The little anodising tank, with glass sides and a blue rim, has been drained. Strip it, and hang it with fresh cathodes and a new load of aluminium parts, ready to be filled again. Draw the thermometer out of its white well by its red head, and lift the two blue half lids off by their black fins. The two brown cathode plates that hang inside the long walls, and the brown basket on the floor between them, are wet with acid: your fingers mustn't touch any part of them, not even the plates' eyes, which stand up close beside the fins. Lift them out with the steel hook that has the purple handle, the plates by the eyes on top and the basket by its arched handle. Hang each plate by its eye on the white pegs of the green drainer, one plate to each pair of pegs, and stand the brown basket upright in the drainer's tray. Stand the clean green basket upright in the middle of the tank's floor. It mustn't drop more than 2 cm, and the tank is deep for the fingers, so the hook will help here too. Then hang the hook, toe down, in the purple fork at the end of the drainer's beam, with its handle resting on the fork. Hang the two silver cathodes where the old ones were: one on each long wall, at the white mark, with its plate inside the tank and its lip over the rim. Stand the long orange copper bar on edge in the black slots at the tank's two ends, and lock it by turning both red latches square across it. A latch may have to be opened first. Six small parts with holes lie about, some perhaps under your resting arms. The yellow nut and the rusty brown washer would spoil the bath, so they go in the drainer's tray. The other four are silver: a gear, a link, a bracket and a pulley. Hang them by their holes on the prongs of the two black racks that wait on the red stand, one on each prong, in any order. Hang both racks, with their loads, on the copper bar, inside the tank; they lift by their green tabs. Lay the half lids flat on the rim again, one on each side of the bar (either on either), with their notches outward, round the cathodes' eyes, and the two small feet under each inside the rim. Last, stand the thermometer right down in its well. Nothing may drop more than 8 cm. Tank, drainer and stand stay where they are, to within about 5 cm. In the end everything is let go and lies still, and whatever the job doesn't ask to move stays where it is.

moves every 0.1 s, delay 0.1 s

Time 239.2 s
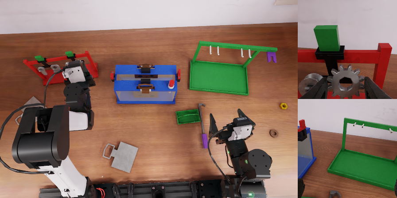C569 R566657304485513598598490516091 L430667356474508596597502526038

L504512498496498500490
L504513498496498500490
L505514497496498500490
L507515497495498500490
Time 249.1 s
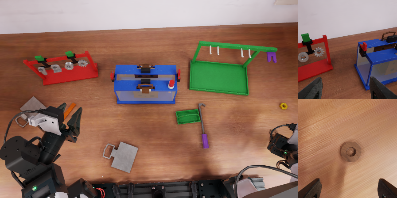C569 R626685285524582551590500457057 L444639300529522593595499470050

R502498501 L511488487503511503500
R502498501 L509490489503509502500
R502498501 L507491490503508502500
R502498501 L507493491503507502500
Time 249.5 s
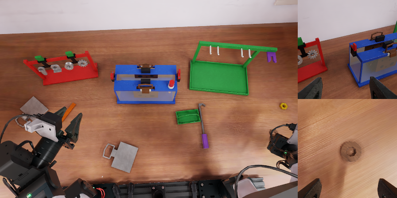C569 R626685285524582551590500457057 L446637296536521591593500464050

R502498501 L507493493502506502500
R501498501 L505497496501505501500
R502498502 L502502499501503501500
R502498501 L500504501
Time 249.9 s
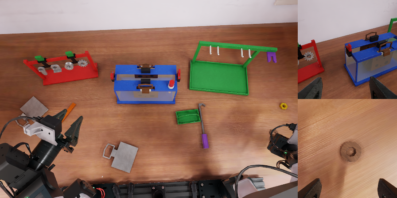C569 R626685285524582551590500457057 L447635294538521590592501461050

R501498501 L500505501
R501498501 L500505501
R501498501 L500505501
R501498501 L500506501
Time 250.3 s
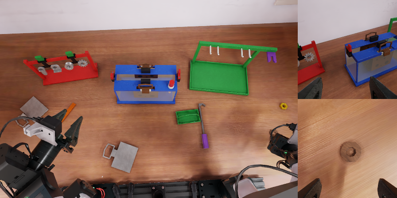C569 R626685285524582551590500457057 L447635294538520590592502460050

R501498501 L500505502
R501498501 L500506502
R501498501 L500506501
L500507501498501498500
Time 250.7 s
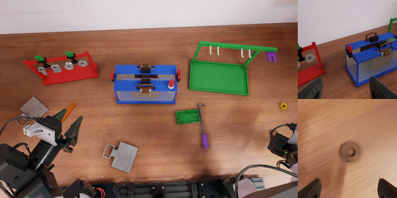C569 R626684285524582551590500457057 L447635294539520590592503460050

L501507501498501498500
L500507501498501498500
L500507501497501497500
L500507501498501498500
L500507501498500498500
L500506501498500498500
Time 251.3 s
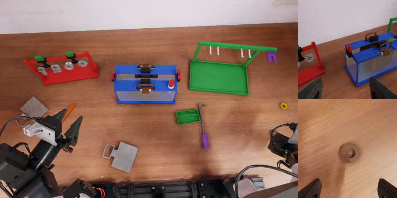C569 R626684285524582552590500457057 L447635294539520590591503460050

L500506501498500498500
R500511503499500501500 L500506501
R500522506499501502500 L500506501
R503531510498501503500 L500506501
R500535507497501504500 L500506501
R496536504497502505500 L500506501
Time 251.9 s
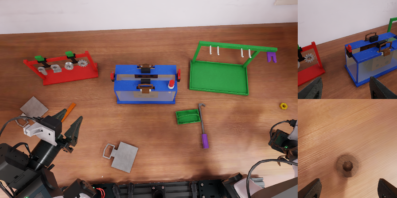C569 R630689290526581553591498458057 L447635294539520590591503460050

R494529500497502504500 L500506501
R493526499497502505500 L500506501
R494523499497501504500 L500504500
R494522498497501504500 L500503500
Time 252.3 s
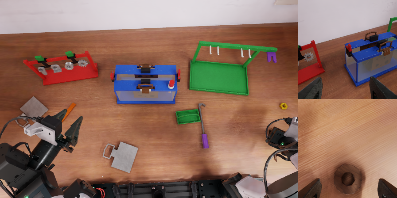C569 R631695293525582552591499458057 L447636294539520590592502460050

R494519498498501503500 L500503500
R497511499499500501500 L499503500
R500504499500500500500 L499502500
R499504498 L500502500
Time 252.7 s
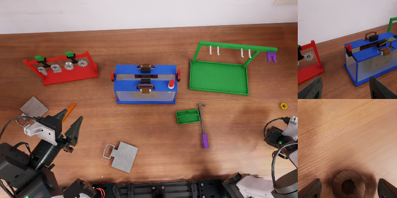C569 R631697294525582552590500457057 L447636294539520590592502460050

R499504498 L500502500
R499504498 L500502500
R498504498 L500502500
R499504498 L500502500
R498504497 L500502500
R498504498 L500502500
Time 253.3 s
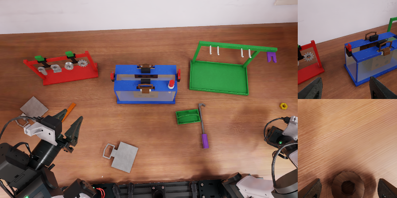C569 R632697294525582552590499457057 L446636294539521590592502460050

R498504498 L500502500
R498504497 L500502500
R498504497
R498504497
R498504498
R498504498
R497504498499500501460
R498503498499500501460
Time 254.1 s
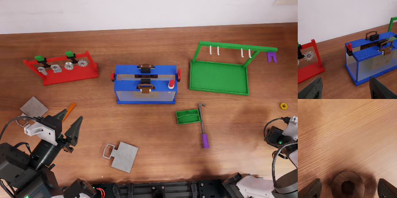C569 R632697294525582552590499457036 L446637294539521590592501460050

R498503498499500501464
R498503498499500501469
R498503498499500501469
R498503498499500501469
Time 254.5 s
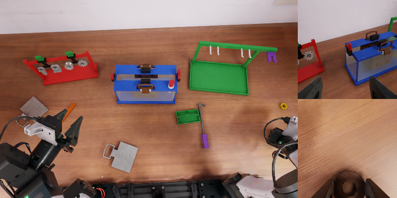C569 R632697294525582552590499457032 L446637294539521590592501460050

R502488500501500499490
R505472502502500497490
R498459510502498496490
R494449520504496494490
R485460528504493494490
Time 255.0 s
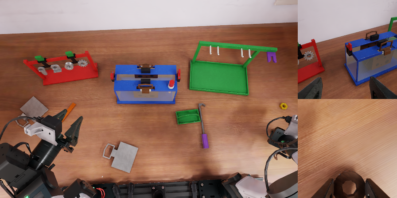C569 R629689295522583551592500460032 L446637294539521590592501460050

R478475531504492496490
R473487530503492498490
R482490520502496498490
R482491520502496498490
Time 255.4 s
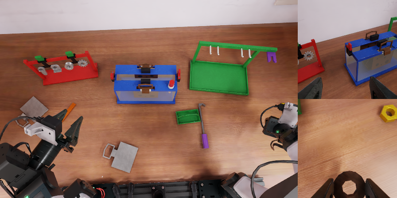C569 R620685305517582555596500471032 L446637294539521590592501460050

R479494523501495499490
R472495528501492499490
R482495522501495499490
R482495523502496499490
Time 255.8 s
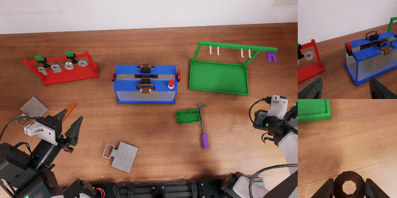C569 R610685311511582556598500481032 L446637294539521590592501460050

R480495526502495499490
R473494530502493499490
R482494523502495499490
R482494524502495499490
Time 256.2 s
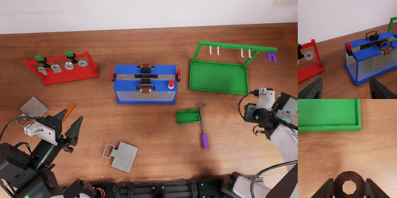C569 R601685319506582557599500490032 L446637294539521590592501460050

R479494527502494499490
R472494532502492499490
R481494524502495499490
R481494524502495499490
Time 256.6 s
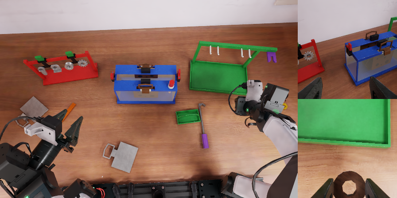C569 R592685326500582557600500500032 L446637294539521590592501460050

R478494527502494499490
R472494532502492500490
R480495525502495500490
R480496524502495500490
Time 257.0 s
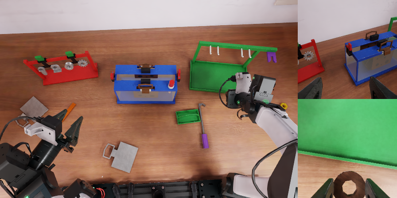C569 R584685334495582556600500509032 L446637294539521590592501460050

R476496526501494499490
R469496531501491500490
R479496522501494500490
R479500520501494500490
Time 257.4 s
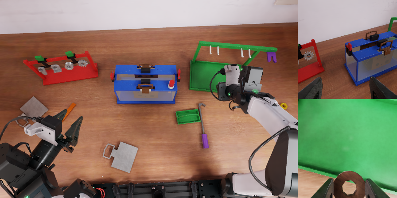C569 R575685342490582556598500518032 L446637294539521590592501460050

R475503523502492500490
R473503524502491500490
R482513513501493500490
R492519503500496500490
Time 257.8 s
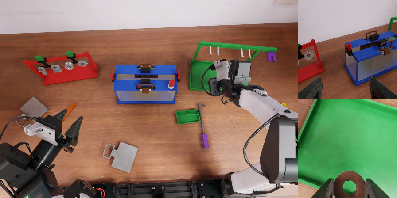C569 R568688347486582555597500525032 L446637294539521590592501460050

R495524496498498500490
R495526491497498500490
R496526489497498500490
R497524490497498500490
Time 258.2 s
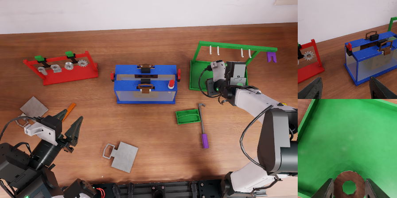C569 R568693348486582555597500525032 L446637294539521590592501460050

R497519492497498500490
R499508497499499500490
R502498502502501500490
R502498502
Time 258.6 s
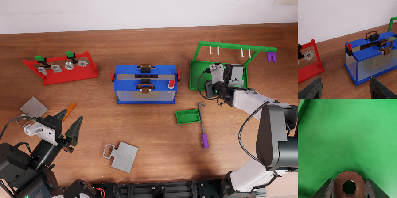C569 R568696348486582555597500525032 L446637294539521590592501460050

R501499501
hold
hold
R501500500500500500514
R501500500500500500514
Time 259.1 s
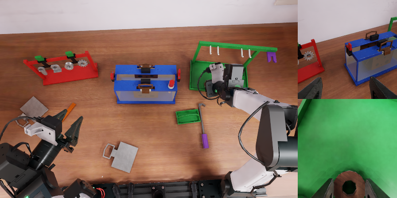C569 R568695348486582555597500525032 L446637294539521590592501460050

R501500500500500500512
hold
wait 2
R501484500502500500500
R501468499504499500500
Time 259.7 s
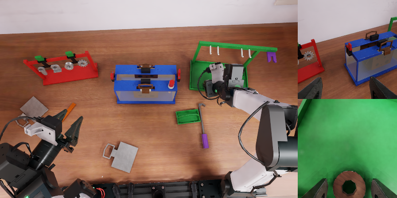C569 R567696348486582555597500525044 L446637294539521590592501460050

R507450494504499500500
R514436492505499499500
R527444495505498499500
R535458496504498498500
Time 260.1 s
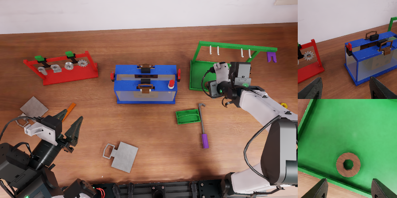C569 R572683343487584552597500524044 L446637294539521590592501460050

R539473493501497498500
R526481494501495498500
R526482496501494499500
R529486494499494499500
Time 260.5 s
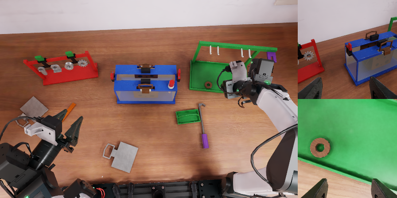C569 R583681339488587547597500524044 L446637294539521590592501460050

R537489492497495499500
R528493496498495499500
R528495496498495499500
R530495492497495500500
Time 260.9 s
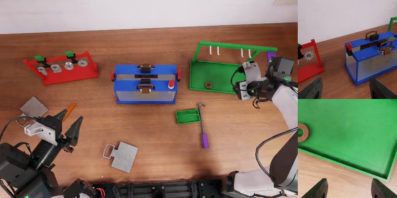C569 R594679335489590542597500525044 L446637294539521590592501460050

R538492490497495499500
R529491495499495499500
R527492496499495498500
R527494494497495499500
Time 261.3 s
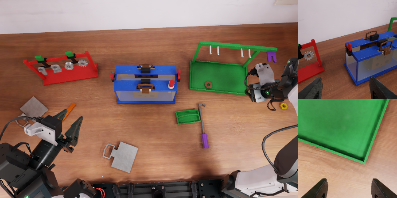C569 R605678332490592537597500526044 L446637294539521590592501460050

R533494492497496498500
R536494492497496498500
R538494490496496497500
R541494489495496497500
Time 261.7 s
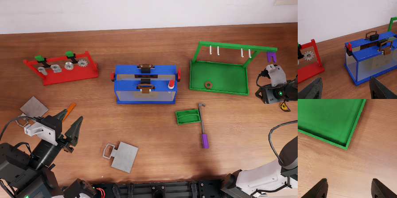C569 R616676328491595531596501527044 L446637294539521590592501460050

R544494487495496497500
R534495491497496497500
R534496491496496497500
R535496489495495497500
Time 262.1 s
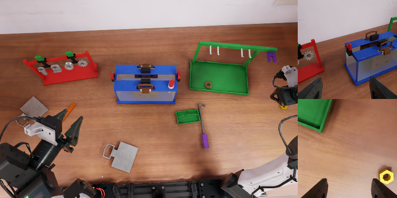C569 R628675325491596526596501529044 L446637294539521590592501460050

R543497487494496496500
R535498488496497496500
R533506490495497497500
R532513490495497498500
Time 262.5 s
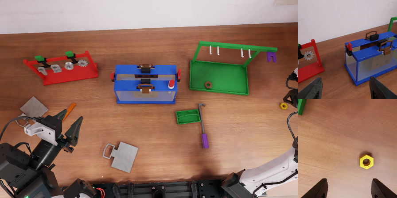C569 R639674322494598521595500530044 L446637294539521590592501460050

R533517490494497498500
R520520490495498500500
R508519495496498500500
R500517498498498501500
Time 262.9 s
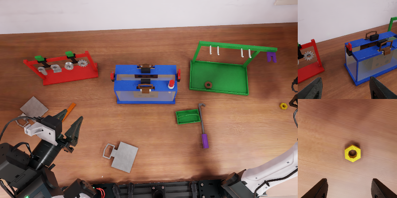C569 R646680320494599515595501531044 L446637294539521590592501460050

R498517498
R495518497497498502500
R496510497498499502500
R499500499500499500500
